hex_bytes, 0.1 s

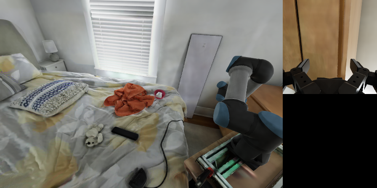R 1042 647 906, 87 45 -20, 44 -89 -11, 85. Camera 695, 2 56 83, 100 -3 0

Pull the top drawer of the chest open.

80C7DF8917B57FF7FD005
